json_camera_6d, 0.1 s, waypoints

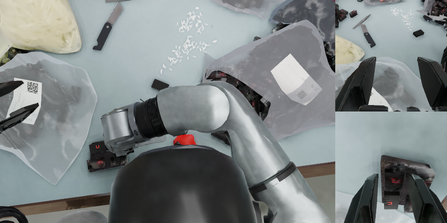R -106 70 664, -15 19 97, 21 97 -16, 31. L -266 -29 550, 74 -47 48, 60 79 -16, 48. Camera 698, 0 -16 -99
{"right": {"position": [-0.106, 0.070, 0.664], "rotation": [0.968, -0.177, 0.181, 0.206, 0.965, -0.162], "gripper": 0.031}, "left": {"position": [-0.266, -0.029, 0.550], "rotation": [0.303, -0.399, -0.865, 0.595, 0.788, -0.155], "gripper": 0.048}}

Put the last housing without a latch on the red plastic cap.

{"right": {"position": [-0.104, 0.067, 0.643], "rotation": [0.967, -0.175, 0.187, 0.207, 0.964, -0.168], "gripper": 0.031}, "left": {"position": [-0.266, -0.029, 0.550], "rotation": [0.302, -0.399, -0.866, 0.595, 0.788, -0.156], "gripper": 0.050}}
